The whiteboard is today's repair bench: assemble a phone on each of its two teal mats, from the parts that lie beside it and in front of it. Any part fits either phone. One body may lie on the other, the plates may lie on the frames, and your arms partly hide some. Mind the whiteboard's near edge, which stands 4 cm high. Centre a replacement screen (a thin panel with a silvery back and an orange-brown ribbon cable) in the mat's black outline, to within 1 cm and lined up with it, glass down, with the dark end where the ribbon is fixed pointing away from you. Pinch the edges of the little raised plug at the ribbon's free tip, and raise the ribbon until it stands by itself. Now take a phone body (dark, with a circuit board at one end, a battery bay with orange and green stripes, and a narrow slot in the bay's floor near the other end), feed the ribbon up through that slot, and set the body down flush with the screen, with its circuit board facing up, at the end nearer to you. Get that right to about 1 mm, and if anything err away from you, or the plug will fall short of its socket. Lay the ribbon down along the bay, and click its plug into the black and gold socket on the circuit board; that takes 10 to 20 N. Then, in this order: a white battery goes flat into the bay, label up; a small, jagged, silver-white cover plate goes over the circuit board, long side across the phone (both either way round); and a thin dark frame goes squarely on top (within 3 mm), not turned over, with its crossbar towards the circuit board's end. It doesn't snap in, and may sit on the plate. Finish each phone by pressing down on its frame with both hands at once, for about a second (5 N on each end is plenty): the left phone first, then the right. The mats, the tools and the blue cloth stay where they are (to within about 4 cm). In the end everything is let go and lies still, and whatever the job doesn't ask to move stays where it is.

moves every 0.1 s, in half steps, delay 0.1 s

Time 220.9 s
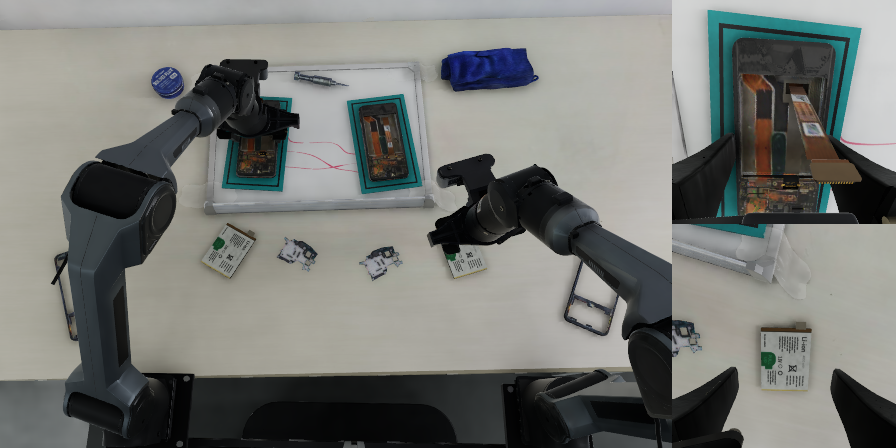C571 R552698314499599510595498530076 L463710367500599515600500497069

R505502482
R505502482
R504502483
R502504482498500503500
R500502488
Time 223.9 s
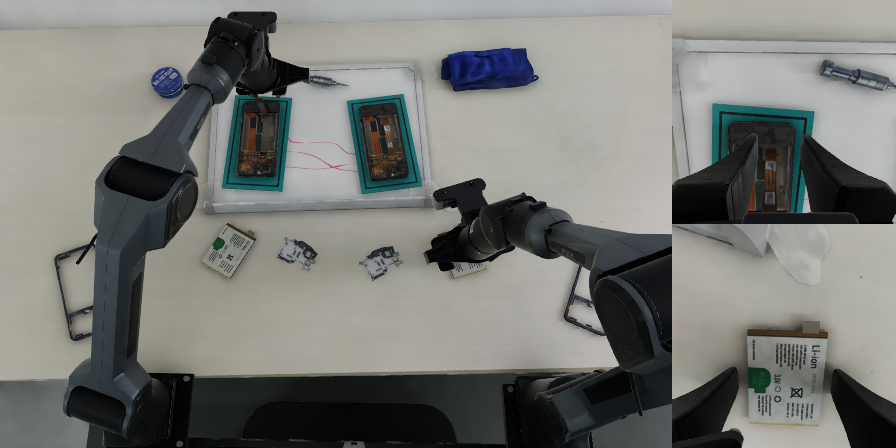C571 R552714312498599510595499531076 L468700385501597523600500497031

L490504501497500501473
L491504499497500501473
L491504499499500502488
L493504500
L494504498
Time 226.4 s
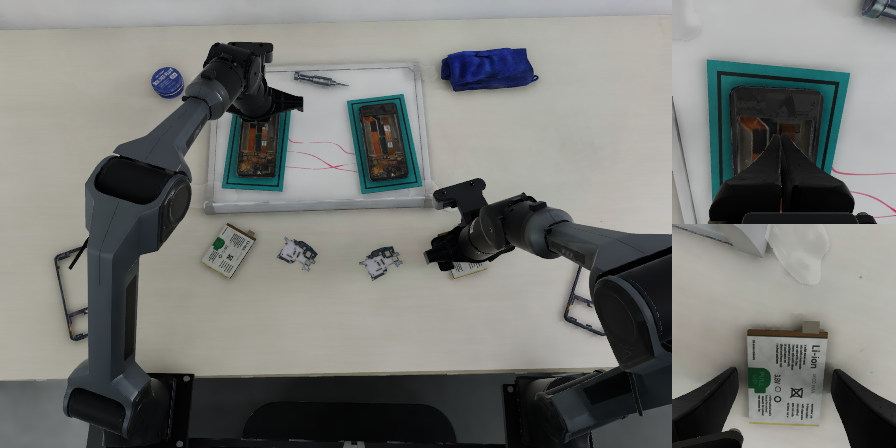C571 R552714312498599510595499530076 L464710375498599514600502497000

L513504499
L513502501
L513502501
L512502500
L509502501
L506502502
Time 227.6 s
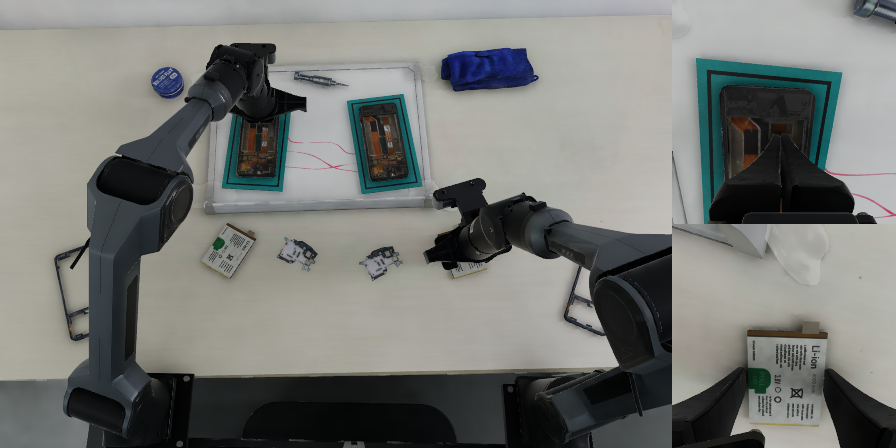C571 R552714312498599510595499530063 L466710375499599514600501497000

R499502497498500499489 L495450437493500500500
R501502498498500499489 L496466438493500500500
R501492498500500500490 L495488433493500500500
R499482497 L496498429496500500500
R499454502 L496504447
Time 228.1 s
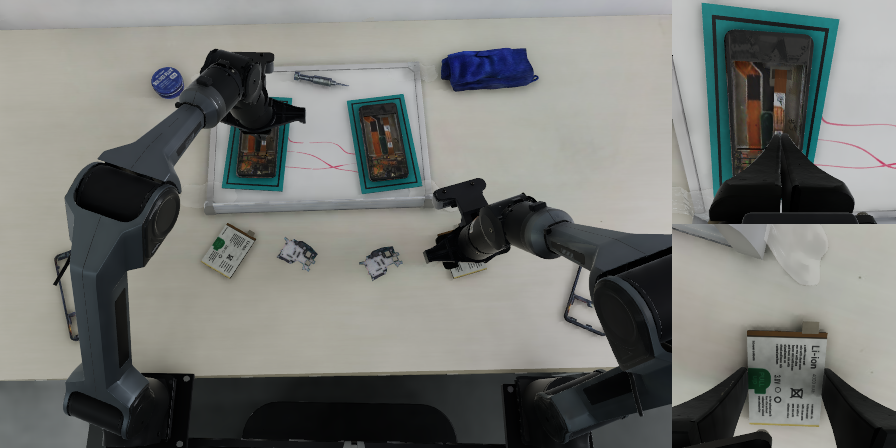C571 R552714313497599510596499530059 L466704363499600508600501497000

R497426505 L499506476
R495412511 L498506496
R482420536 L497508501
R473434554503504499490 L496514502
R473448554 L497512501
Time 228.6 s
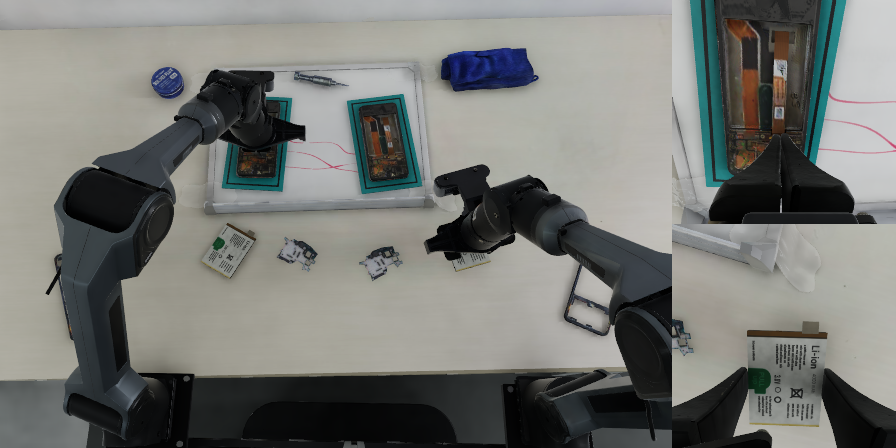C571 R550703314497600509596500529059 L466707358499600508600501497000

R471468560503504499490 L496508500
R468482565501504498490 L496504500
R462486575503506499490 L496500500
R460484579503506499490 L496498500
R461484580503506499490 L496498500
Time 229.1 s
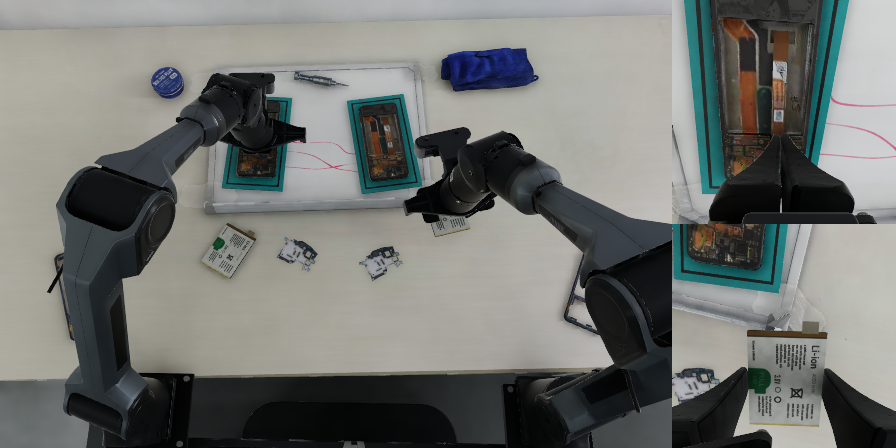C571 R542699328497600510597500525059 L466709358500600508600501497000

R461482580503506499490 L496498500
R461482580503506499490 L496498500
R461482580503506499490 L496498500
R461482580503506499490 L496498500
R461482580503506499490
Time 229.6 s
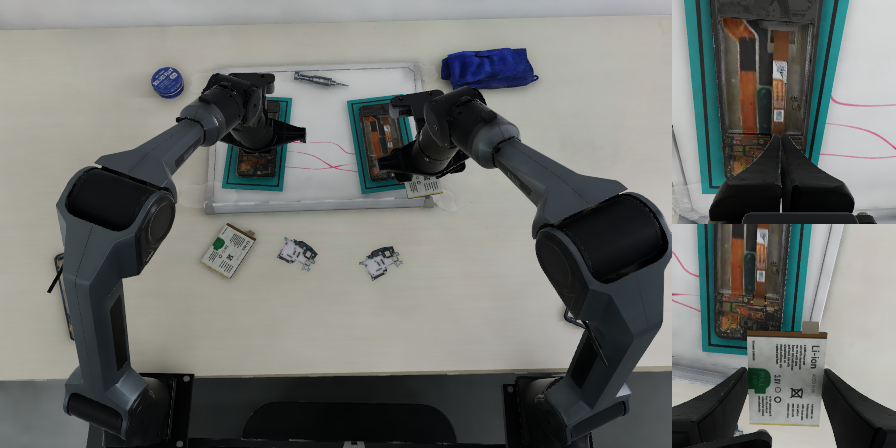C571 R533700344497599510598501520059 L466709358500600508600501497000

R462480578504506498490
R462480578504506498490
R477480552
R480486546503504499490
R481490545501504498490
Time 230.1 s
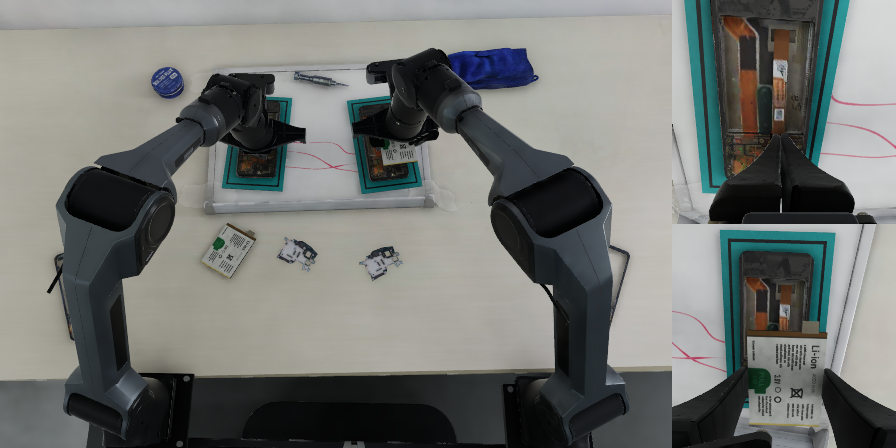C571 R524700358498599511599501516059 L466709358500600508600501497000

R481492549
R487490539
R493494526
R498498518
R499500516
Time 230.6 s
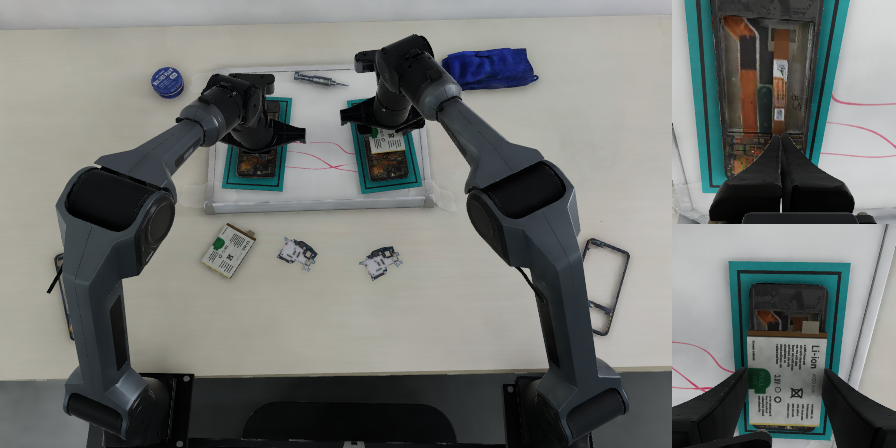C571 R520704365498600509599501514059 L466709358500600508600501497000

R500498514504502498490
R499494516
R499492516
R501492517
R499490516503498499490
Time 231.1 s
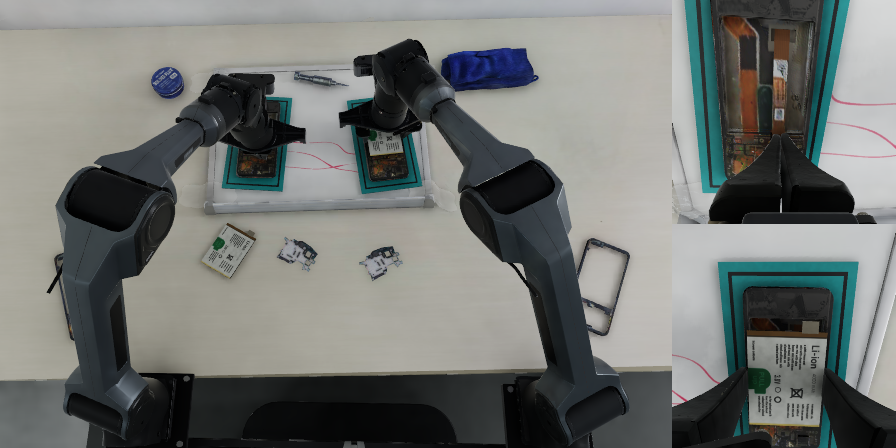C571 R520708366499600508599500513059 L466709358500600508600501497000

R499484516
R501478513
R503476507
R503476507
R503476507
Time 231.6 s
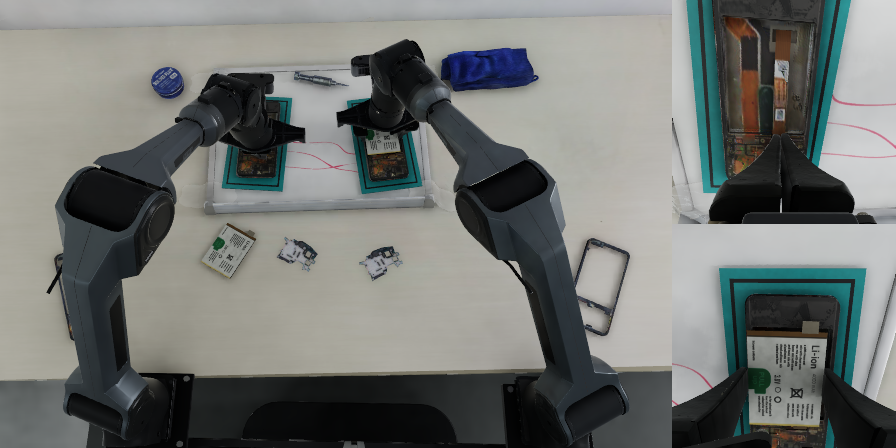C571 R519709367499600508599500513059 L466709358500600508600501497000

R503478507
R503482507
R504486505
R502488504
R502492504
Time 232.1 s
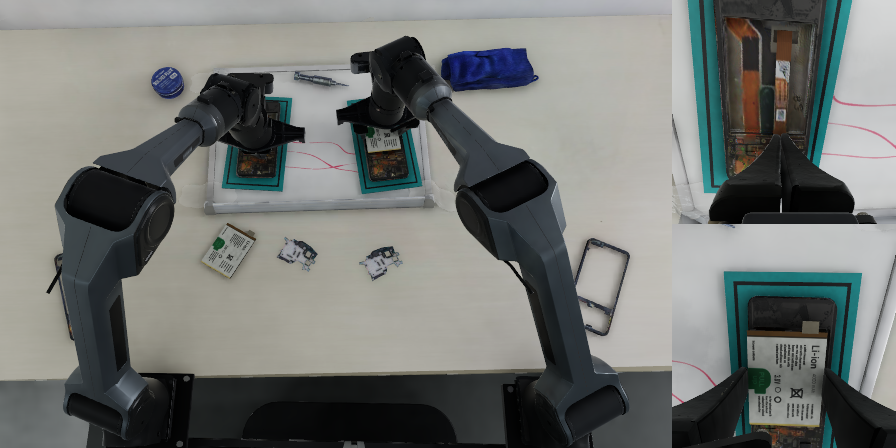C571 R519707368499600509599500514059 L465709358500600508600501497000

hold
hold
hold
R506510502502502501490 L493522481491500504500
R509518501 L486542463481500507500
R507518500 L482556450476500508500
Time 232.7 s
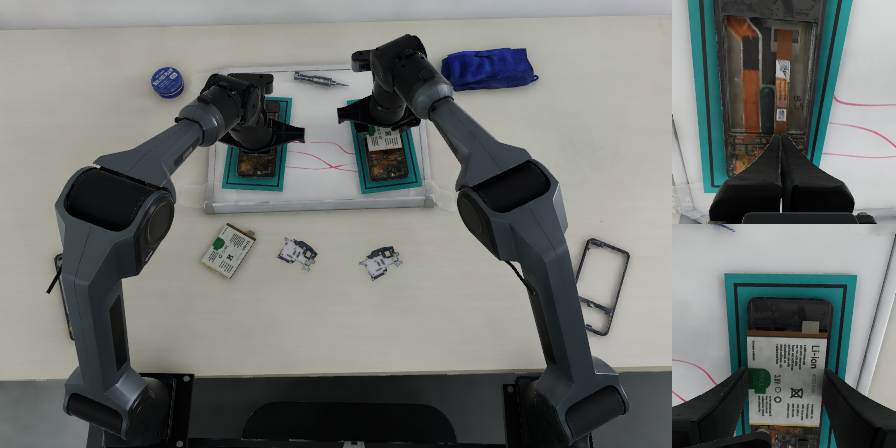C571 R519707368499600509599499514059 L465709358500600508600501497000

R503514502 L481564445472500511500
R498508503 L477572436469500511500
R498506503 L477572436469500511500
R499506502 L475578432468500513500
R499508502 L474582429465500513500
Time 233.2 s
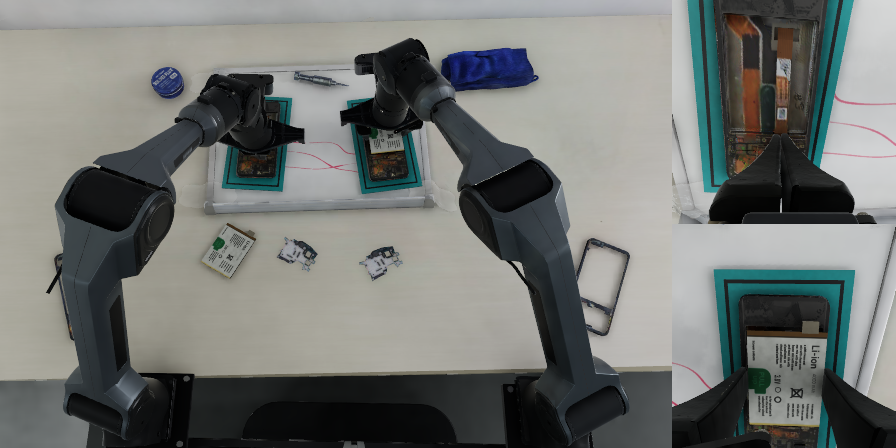C571 R520708368499600509599499513059 L465709358499600508600501497000

R499508502 L472586425463500514500
R499504502 L471590422463500514500
L470594417460500515500
R500504500 L469596414459502516500
R500504500 L467600410456502517500
R500504500 L466604408456500517500
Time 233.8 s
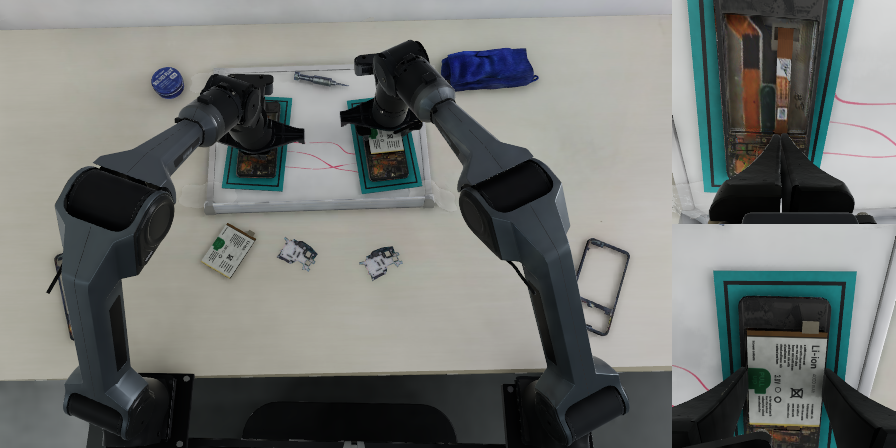C571 R520709368499599510599500513059 L465709358499600508600501497000

L467602410456500517500
L467602410456500517500
L467600410456500517500
L467600410456500517500
R500502500501500498515 L467600410456500517500
R500502500501500498515 L467600410456500517500
R498502499500500500510 L467600410457500515500
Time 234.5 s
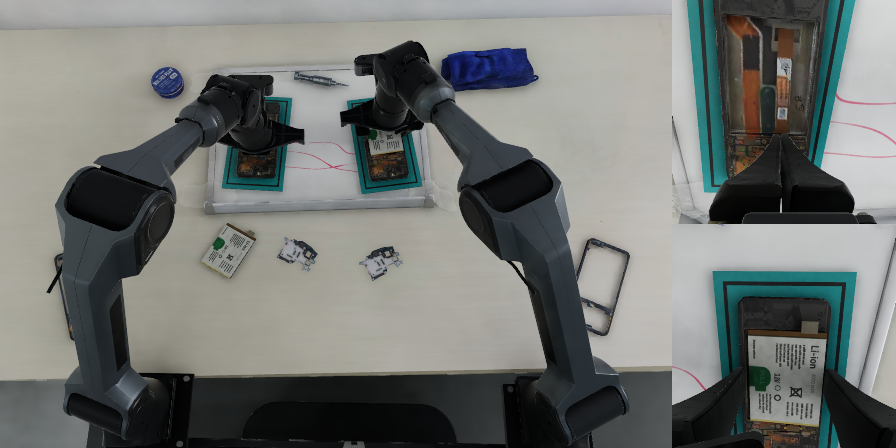C571 R520709368499599510599500513064 L465709358499600508600501497000

L467600410457500515500
L467600410456502517500
L467600410456500517500
L467600410456500517500
L467600410456500517500
L467600410456500517500
L467600410456500517500
L467600410456500517500
L467600410457500515500
L467600410457500515500
L467600410456502517500
L467600410456500517500
R500464488 L478570438469500511500
R500426474502500501500 L488538466484500506500
R500428452502496501500 L495520482491500504500
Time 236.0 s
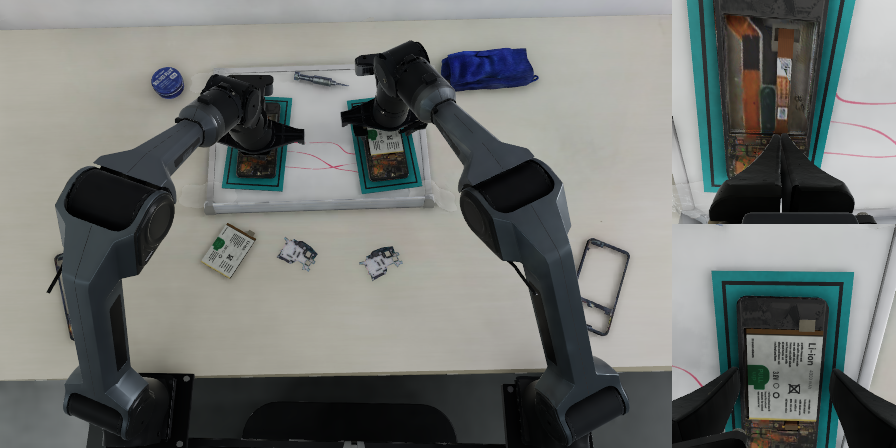C571 R521709368499599511599499513073 L465709358499600507600501497000

R500446436500492500500 L501504498499500502500
R499474431497490498500 L505492510504500498500
R498492428497488498500 L504480509
R497496422497484498500 L501468506
R497498427498484499500 L500462504
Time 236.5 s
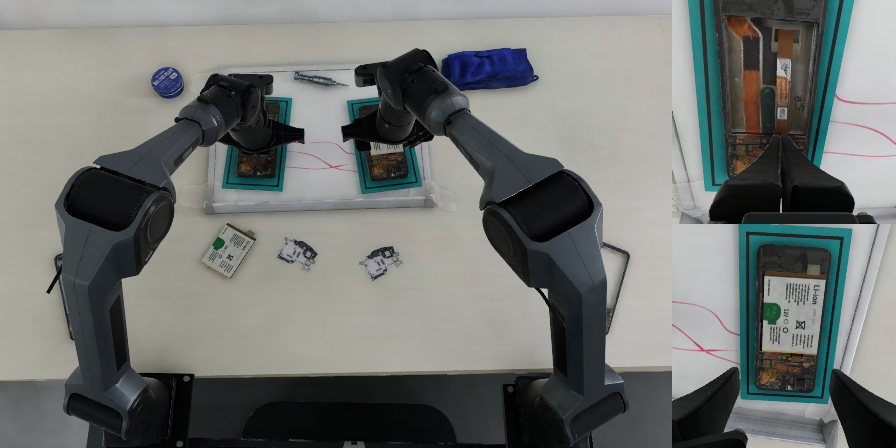C571 R521699354500600509598499518073 L465708358499600508600501497000

R496498424498484499513 L494464506503500499500
R496498421497484501513 L489470510504500500500
R496498424497484501506 L486476510506500499500
R496498424497482501500 L485478512507500500540
R496498421498482499500 L483478513507502500540
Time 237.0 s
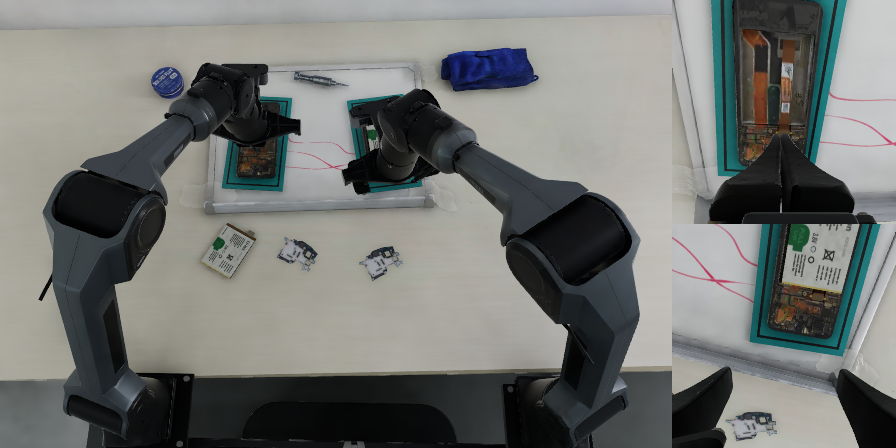C571 R521698338500600507596499528086 L464703358500600509600501498000

R496500424498484499500 L484482511507502500540
R497500422498484499500 L481486512506502502540
R496500424497484501500 L481486512506502502530
R498500428496486500500 L483488513507502500514
R498500451498490499500 L489490510507502500500
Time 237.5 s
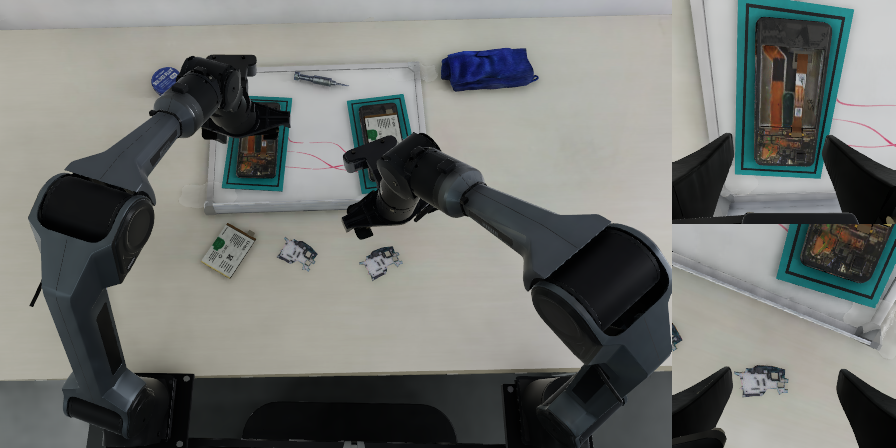C571 R520698320500600504592499540086 L460698361500599513600500498074

R497500460498490499500 L495496508
R498500466500492500500 L498498506
R498500466500494500500 L500500504
R500500469500494500500 L500500504
R499500476 L501500506
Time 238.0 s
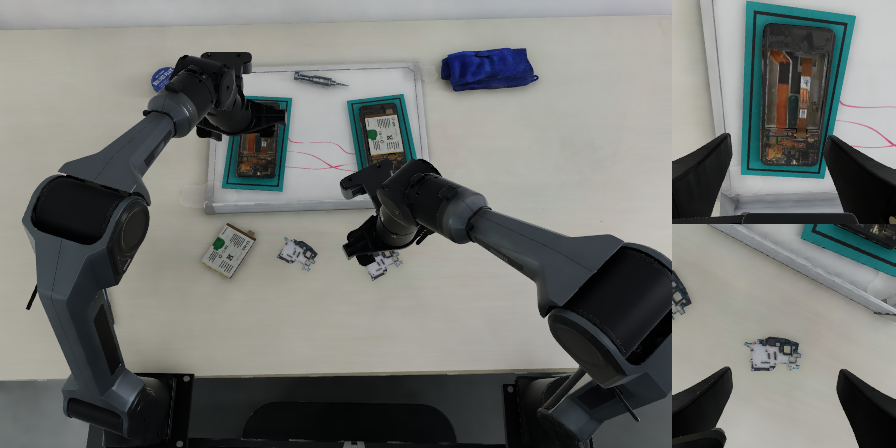C571 R520698311500600503589499546086 L459697361500599514600500498075

R500500481500496500500 L500500504
R499500483
R499500483498498499500
R499498483
R500498486498498499500
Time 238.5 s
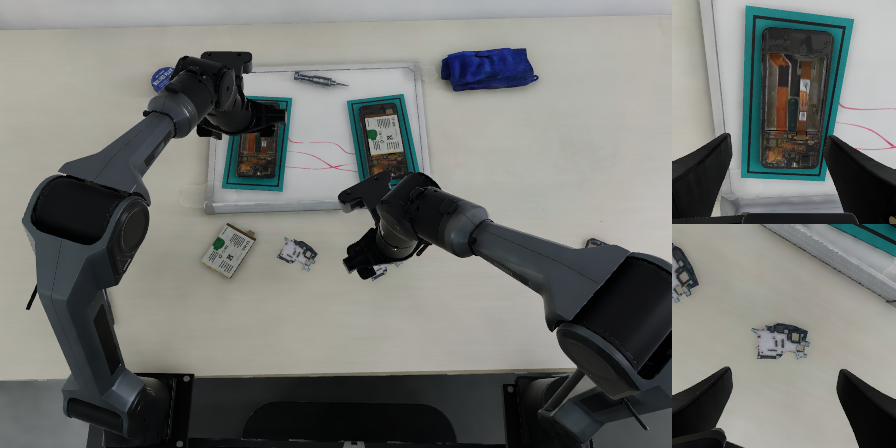C571 R520698307500600502588498548086 L459697362500599515600500497075

R502500489
R503500495
R504500498
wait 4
R494528506500500500494 L496502473497508501500
R487556513499502502494 L492502445497514501500
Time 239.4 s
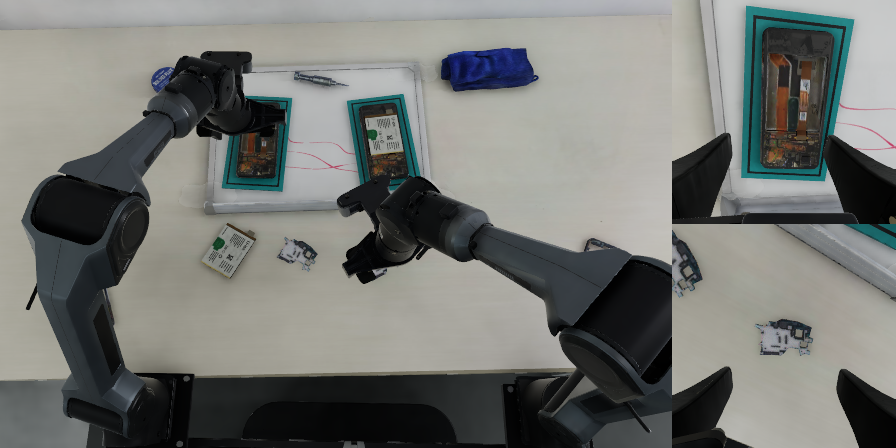C571 R519698305500600502587499549086 L459697362500599515600500497075

R483578520 L488502429497520501500
R488568516 L490502423499522502500
R492548512 L492502419498524499500
R497532508 L495502426498522499500
R498526506 L496504424498524499500
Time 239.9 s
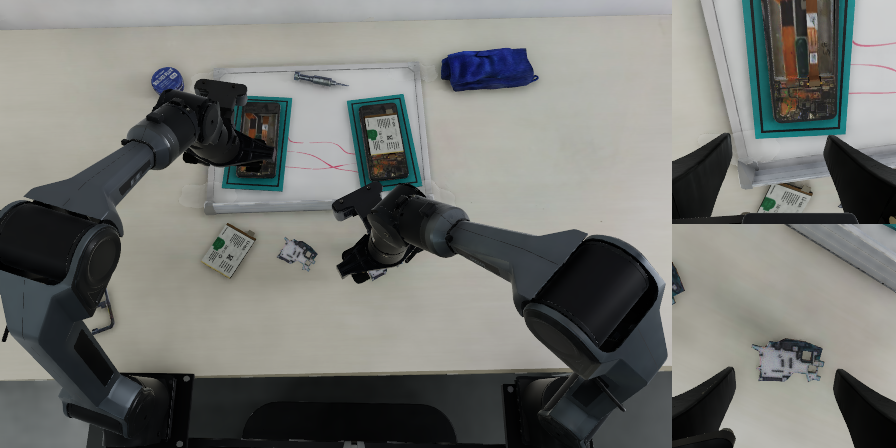C571 R517708307500600502588499548081 L455697346500599513598502482075

R501526503 L496504421498524499500
R501524503 L498504425498524499500
R501526503 L499504423498524499500
R501526503 L499502423498524499500
R502524501 L498502428498522499500
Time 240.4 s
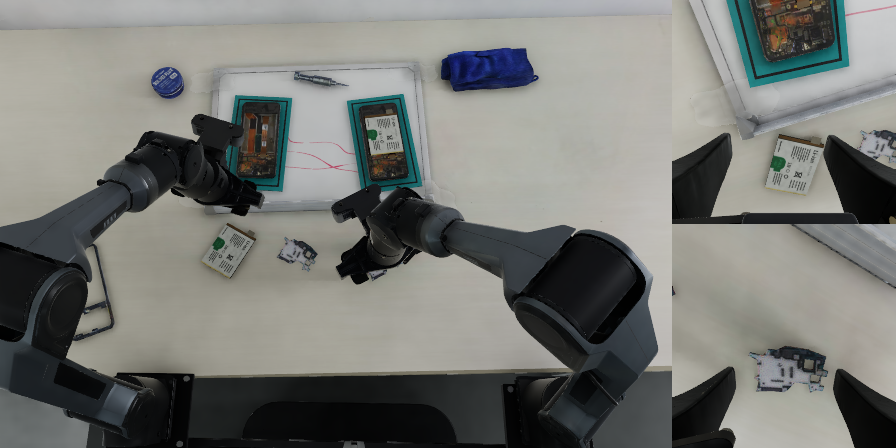C571 R517711308500600502588499548081 L452698331502599512595502468075

R502520501 L501502451498514499500
R502514501 L502502459498512499500
R501512503 L502502463499510497500
R502510501 L502504463498510499500
R502510501 L503504466498510499500
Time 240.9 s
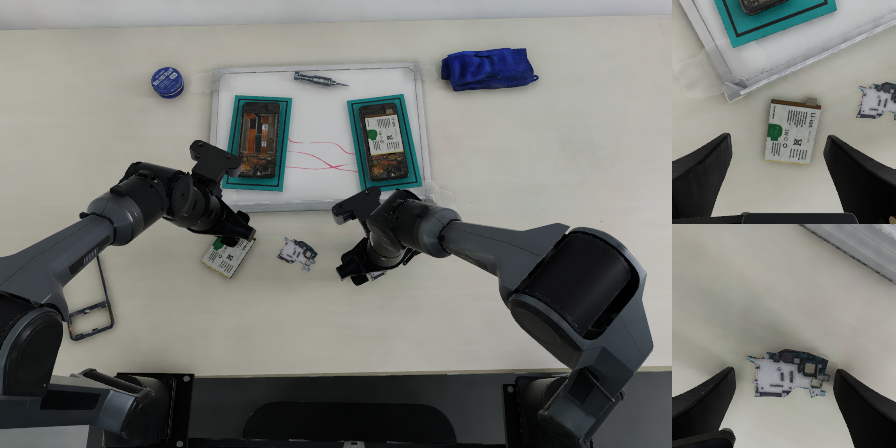C571 R517713308500600502588499548081 L451697319503599512590502456075

R502508501 L504502472498508499500
R502506501 L505502477498506499500
L506502480497506498500
L506502480497506498500
L504502479498506499500
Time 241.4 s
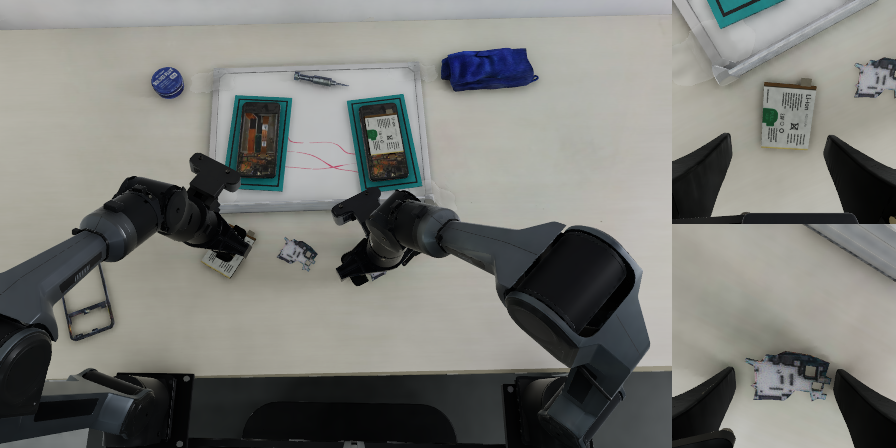C571 R517714308500600502588499548081 L450697315503599511587502451075

L503504481
L506504487
L506502494
L507502497
L505502496
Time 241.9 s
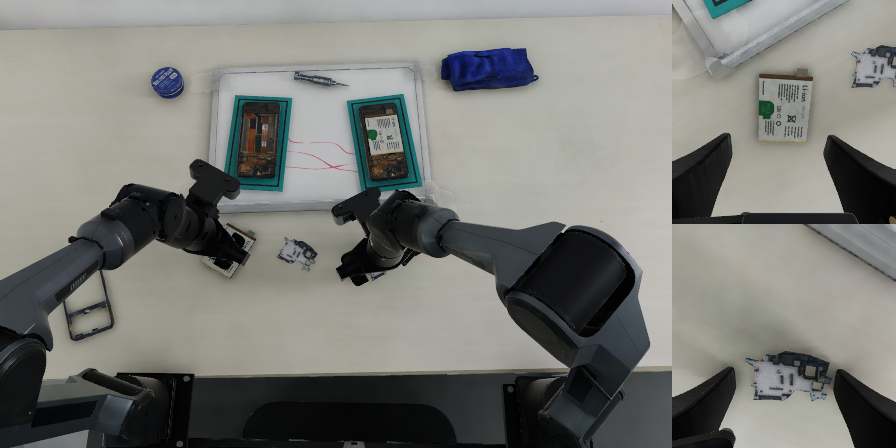C571 R517714308500600502588499548081 L450698312504599511586502450075

L505502496
L505502496
L504500498
hold
hold
hold
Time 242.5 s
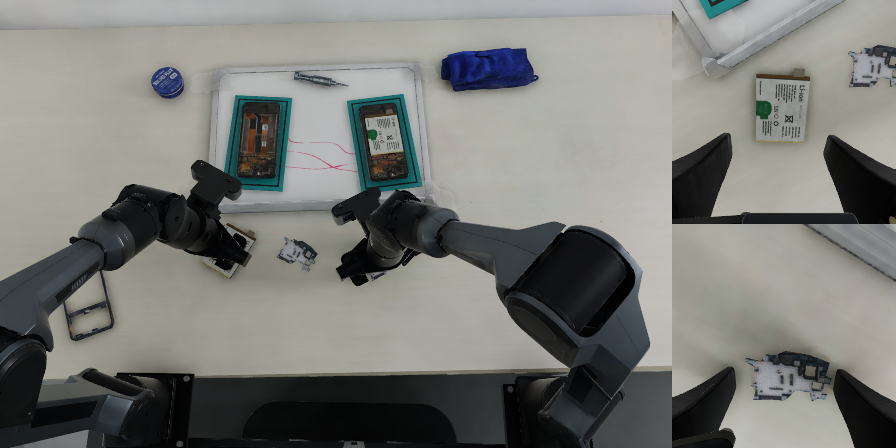C571 R517714308500600502588499548081 L451698312504599511586502450075

R500502500500500500470 L504530505
R500502500500500500470 L510560511
R500502500500500500483 L510578514
R500502500500500500483 L507568512
R500502500500500500483 L505552508
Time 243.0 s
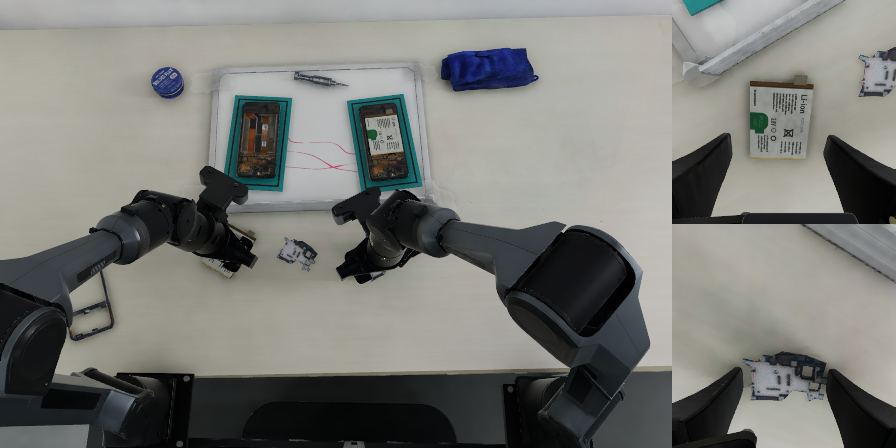C571 R517714308500600502588499548068 L452706313504599510586502450075

R500492500 L502540504
R500482500 L502536501
R502454504 L500524500
R503426507 L498514499
R501406513 L498508499
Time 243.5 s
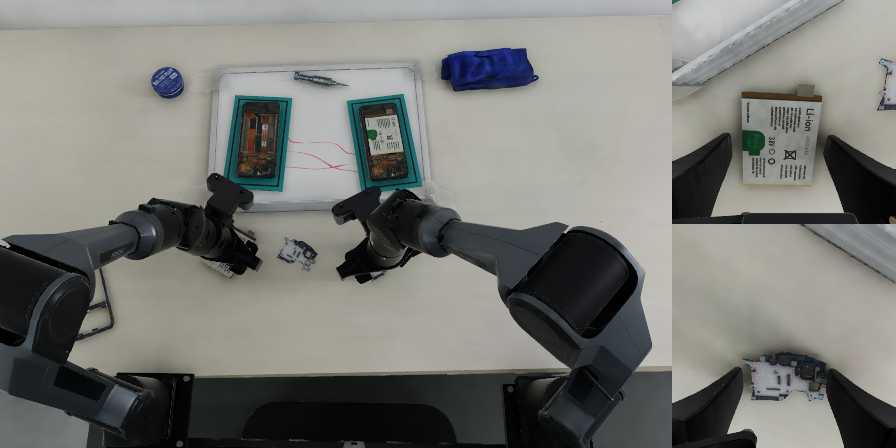C571 R517713308500600502588499548068 L452713314505599511587502450075

R501416539502510501490 L499506497
R506432561502518501490 L499506497
R507450559502520501490 L499506497
R510468566501524498490 L498504499
R512482571499530497490
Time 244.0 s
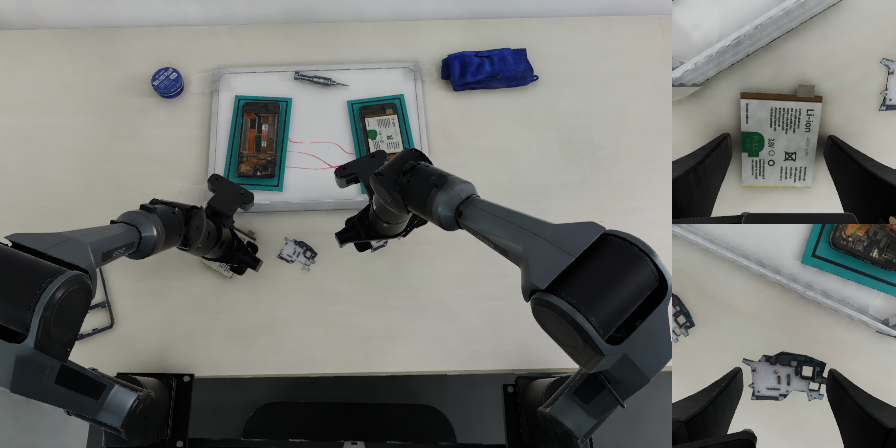C571 R517699317499600503591500541068 L452713314504599511586502450075

R511488583498534499490
R512488560498524499490
R512488560501524498490
R512486567501526498490
R511486583501532498490
